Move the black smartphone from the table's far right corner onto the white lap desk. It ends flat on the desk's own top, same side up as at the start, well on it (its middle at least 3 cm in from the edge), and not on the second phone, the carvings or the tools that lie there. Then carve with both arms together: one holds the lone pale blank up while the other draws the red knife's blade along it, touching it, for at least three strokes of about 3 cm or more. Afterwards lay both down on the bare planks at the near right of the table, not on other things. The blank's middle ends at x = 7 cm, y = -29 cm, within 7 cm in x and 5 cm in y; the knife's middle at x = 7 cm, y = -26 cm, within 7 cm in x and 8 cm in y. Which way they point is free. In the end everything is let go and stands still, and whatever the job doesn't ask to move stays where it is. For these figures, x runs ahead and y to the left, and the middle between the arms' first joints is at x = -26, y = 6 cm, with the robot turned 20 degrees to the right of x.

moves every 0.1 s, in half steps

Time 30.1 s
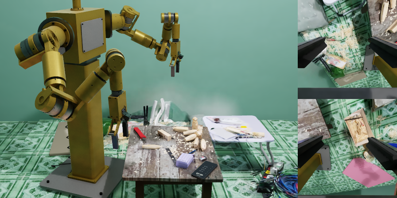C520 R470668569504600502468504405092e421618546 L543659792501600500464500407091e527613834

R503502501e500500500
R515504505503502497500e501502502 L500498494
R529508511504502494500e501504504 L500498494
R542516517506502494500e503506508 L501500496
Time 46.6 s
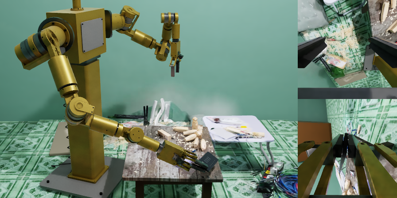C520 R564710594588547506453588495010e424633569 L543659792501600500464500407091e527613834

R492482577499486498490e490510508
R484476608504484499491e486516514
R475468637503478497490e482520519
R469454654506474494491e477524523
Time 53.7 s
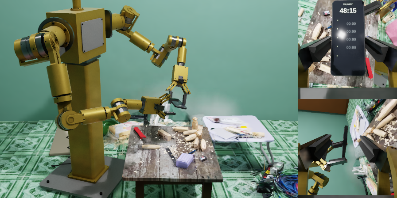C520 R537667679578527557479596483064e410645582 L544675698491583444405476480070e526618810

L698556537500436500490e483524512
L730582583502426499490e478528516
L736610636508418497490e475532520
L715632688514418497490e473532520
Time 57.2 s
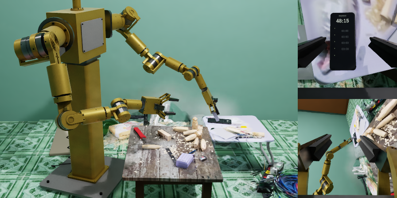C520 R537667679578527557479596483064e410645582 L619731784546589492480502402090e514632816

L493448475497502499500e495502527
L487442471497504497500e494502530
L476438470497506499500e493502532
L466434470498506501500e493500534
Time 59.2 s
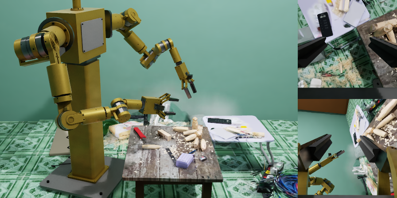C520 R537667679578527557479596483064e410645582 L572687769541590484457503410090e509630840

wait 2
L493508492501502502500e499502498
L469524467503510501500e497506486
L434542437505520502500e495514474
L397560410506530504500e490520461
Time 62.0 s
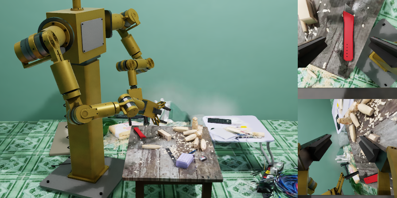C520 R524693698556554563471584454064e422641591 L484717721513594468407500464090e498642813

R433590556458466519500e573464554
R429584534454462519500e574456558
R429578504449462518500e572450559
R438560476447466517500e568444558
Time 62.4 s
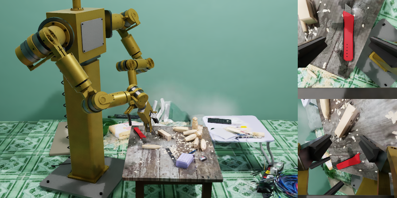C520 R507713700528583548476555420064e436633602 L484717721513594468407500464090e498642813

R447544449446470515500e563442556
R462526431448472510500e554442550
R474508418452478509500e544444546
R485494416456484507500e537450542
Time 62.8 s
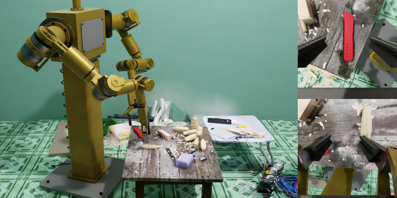C520 R498720683513598516489517402064e447622612 L484717721513594468407500464090e498642813

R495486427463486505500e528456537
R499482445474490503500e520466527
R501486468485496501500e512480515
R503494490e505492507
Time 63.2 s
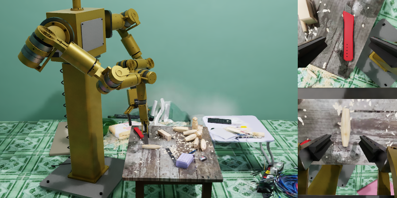C520 R497717673510599500495501400064e451616617 L484717721513594468407500464090e498642813

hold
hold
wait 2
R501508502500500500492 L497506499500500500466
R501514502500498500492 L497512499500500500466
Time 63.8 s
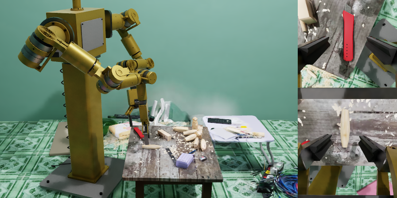C520 R498718673511599500495500400060e451615617 L484718721513594468407500464071e497642813

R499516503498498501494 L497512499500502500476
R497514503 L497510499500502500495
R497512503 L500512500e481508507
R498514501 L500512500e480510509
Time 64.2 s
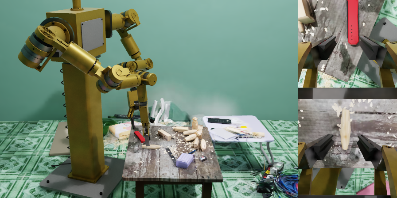C520 R498720673511599499496499400056e450615619 L484721721513594468406500465054e496643814

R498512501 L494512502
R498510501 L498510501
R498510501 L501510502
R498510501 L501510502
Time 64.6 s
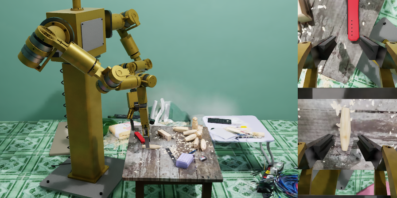C520 R498723673511599499496499400056e450616620 L484722720512594467406500465054e494644815

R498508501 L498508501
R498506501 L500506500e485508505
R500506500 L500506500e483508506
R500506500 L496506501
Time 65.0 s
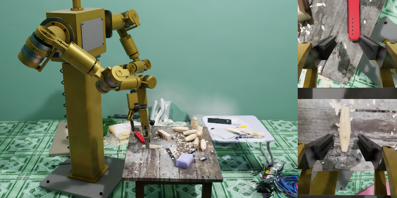C520 R498724673511599499496499400056e449616620 L484724721512594468406500465054e492645815

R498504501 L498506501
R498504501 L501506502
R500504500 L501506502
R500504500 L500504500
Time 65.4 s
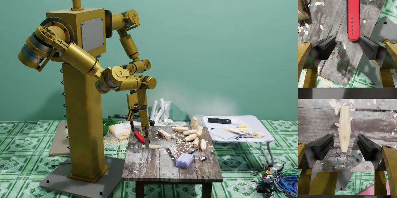C520 R498725673511599499496499400056e449616620 L484725721512594467406500465054e492645816

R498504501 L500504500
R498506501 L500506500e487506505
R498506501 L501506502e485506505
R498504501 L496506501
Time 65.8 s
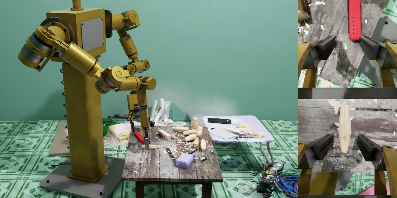C520 R498726673511599499496499400056e449617621 L484726720513594467406500465055e490645816

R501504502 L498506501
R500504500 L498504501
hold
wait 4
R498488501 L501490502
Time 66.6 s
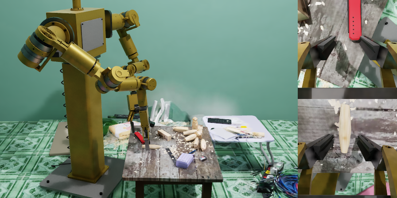C520 R498726673511599499496499400056e449617621 L484726720513594467407500465056e490645816

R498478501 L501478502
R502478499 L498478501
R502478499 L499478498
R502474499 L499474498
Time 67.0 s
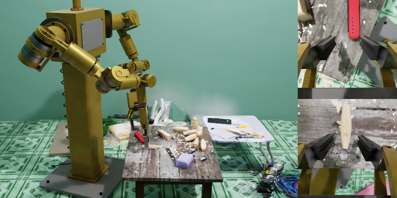C520 R497722674510599499496499400056e450616620 L484722721513594468406500465056e490645816

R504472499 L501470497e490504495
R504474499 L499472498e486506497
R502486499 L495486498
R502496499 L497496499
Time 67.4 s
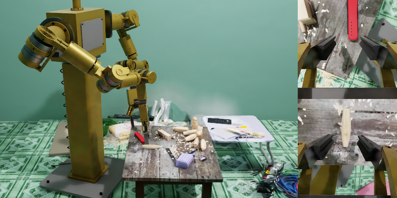C520 R497718674510599499496499400056e451615618 L484718721512594468406500465056e489646814

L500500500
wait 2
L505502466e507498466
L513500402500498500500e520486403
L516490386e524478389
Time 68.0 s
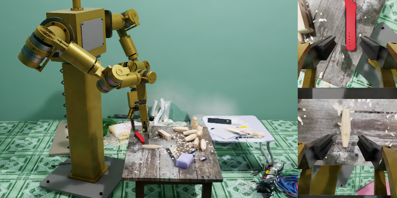C520 R497718673510599499496499400056e451615618 L485718710512594468407500464056e491645805

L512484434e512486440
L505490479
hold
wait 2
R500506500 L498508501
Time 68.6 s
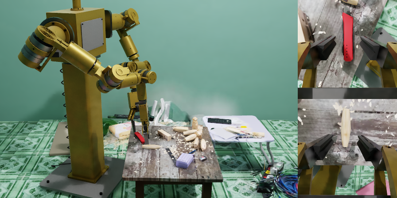C520 R497718674510599499496499400056e451615618 L486717704513594467407500464056e492643799

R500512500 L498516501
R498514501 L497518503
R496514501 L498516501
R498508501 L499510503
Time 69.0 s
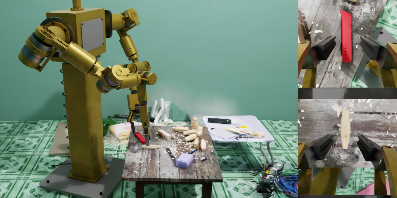C520 R498719673511599499495499400056e450615619 L486720704512594467407500464056e492644799

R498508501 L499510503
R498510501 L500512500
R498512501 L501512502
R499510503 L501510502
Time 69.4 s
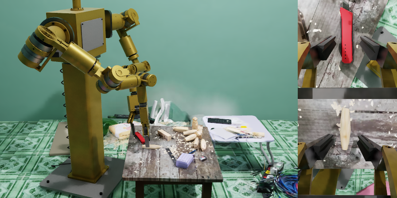C520 R498721673511599499496499400056e450616619 L486722704512594467407500464056e491644800

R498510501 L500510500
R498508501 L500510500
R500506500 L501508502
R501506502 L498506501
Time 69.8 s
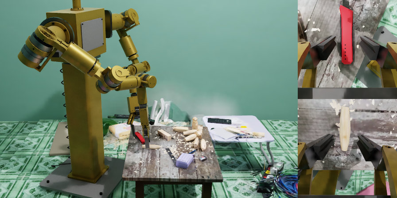C520 R498723673511599499496499400056e450616620 L486724704512594467407500464056e491644800

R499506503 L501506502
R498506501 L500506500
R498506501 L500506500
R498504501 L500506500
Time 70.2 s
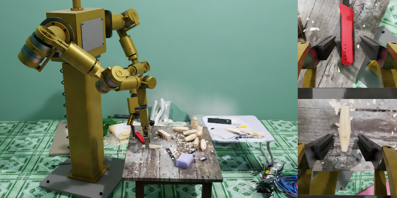C520 R498724673511599499496499400056e449616620 L486725704512594467407500464056e491644800

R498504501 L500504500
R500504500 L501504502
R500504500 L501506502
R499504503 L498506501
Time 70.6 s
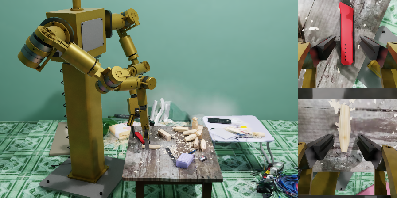C520 R498725673511599499496499400056e449617620 L486726704512594467407500464056e491644800

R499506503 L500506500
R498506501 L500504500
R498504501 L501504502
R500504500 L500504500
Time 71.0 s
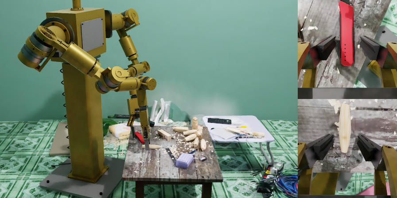C520 R498726673511599499496499400056e449617621 L486727704512594467407500464056e491644801

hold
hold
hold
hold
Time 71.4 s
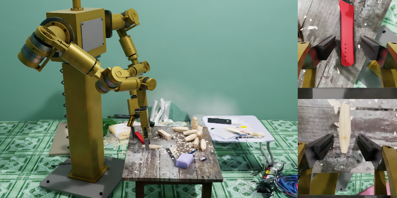C520 R498726673511599499496499400056e449617621 L486727704512594467407500464056e491644801

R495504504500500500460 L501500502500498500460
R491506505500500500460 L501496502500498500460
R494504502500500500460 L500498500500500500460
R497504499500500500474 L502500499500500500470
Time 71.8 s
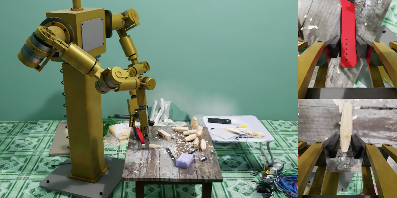C520 R497726675512599500496500400026e448617621 L486727704513594468407500463031e490644801

R497504499500500500474 L501500502500498500470
R499502498500500500474 L501500502500498500470
hold
R497502497 L500498500
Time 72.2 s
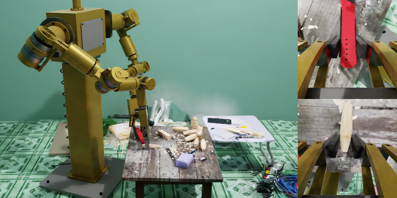C520 R497726675512599500496501400026e448617621 L486727704513594468407500463031e490644801

R499494496 L500490500
R499488496 L500486500
R501480497 L499480498
R502476499 L501474497
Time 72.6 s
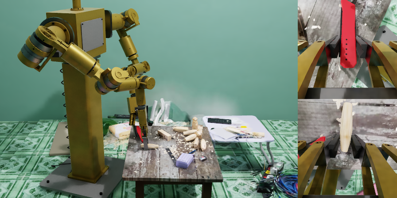C520 R496724674510599499496499400026e449617620 L486724705513594468407500463031e491644800

R502474499 L501472497
R504472499 L499470498
R504482499 L499480498
R504492501 L499492496
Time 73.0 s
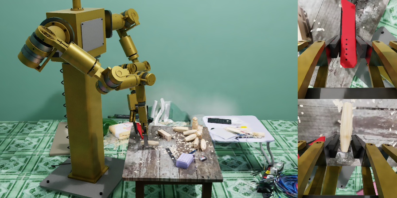C520 R496720674511599499496500400026e450616618 L486720705513594468407501462031e491644799

hold
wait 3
R502490493
R501482485
R504488488
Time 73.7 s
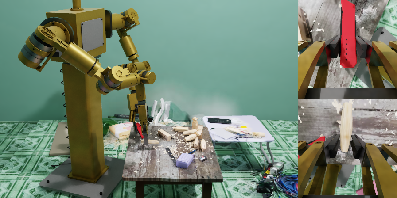C520 R496718673511599499496500400026e450616616 L486719705513594468407500462031e491644799

R504488488
R503482484
R507480478
R507480478
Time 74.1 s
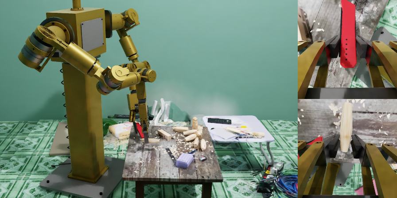C520 R497714669510599499496500400026e451615613 L486719705513594468407500463031e491644799

R505486485
R504496494
hold
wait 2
R499500498503498501490e500502494
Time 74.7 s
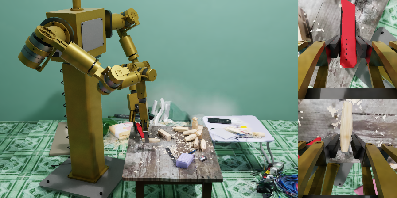C520 R497713668510599499496500400026e452615610 L486719705513594468407500462031e491644799

R501504496505494502490e498506477
R502508489511488502490e496510459
R502506482518484502490e493514434
R506504468519480500490e487514417
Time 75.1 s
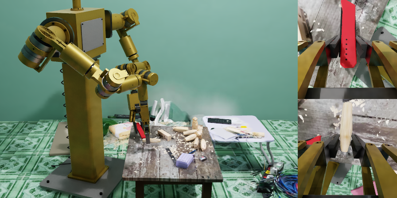C520 R498713666509599511508510401026e451617601 L486719705513594468407500462031e491644799

R509500461520478497490e482512404
R511490454523476494490e474510394
R514478446524474489490e465506387
R517468436524476485490e457500382
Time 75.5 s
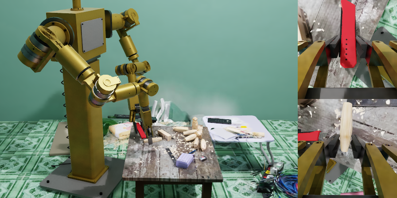C520 R500709660511594531529527408026e445618580 L486719705513594468407500462031e491644799

R517458430523476481490e449492382
R513450425520478478490e445484388
R511444424516480475490e440478394
R509440424512482474490e440472405
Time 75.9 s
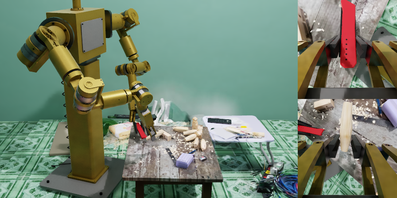C520 R503697648520585548551533421026e434615558 L486719705513594468407500462031e491644799

R506440428508484476490e445470418
R503444439506486476490e450470431
R501452451503490480490e457472445
R498466460502492487490e467478463
